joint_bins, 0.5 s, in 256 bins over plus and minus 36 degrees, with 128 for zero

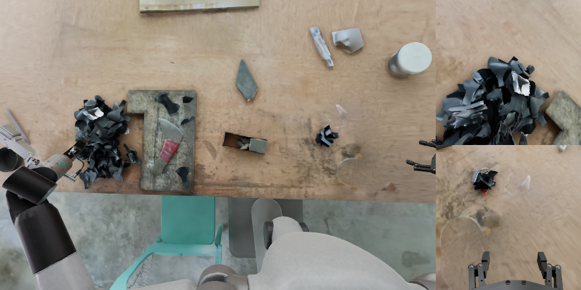R joints -50 57 51 -103 27 17 74, 299 -402 134, 39 58 -71, 82 -57 -3, 69. L joints -97 101 99 -71 -123 56 22, 339 713 171, 45 16 -88, 67 -71 21, 25. Camera 301 192 855, 4 8 -100, -1 -100 -8

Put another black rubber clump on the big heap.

128 128 128 128 128 128 128 255 127 147 128 127 117 129 138 65
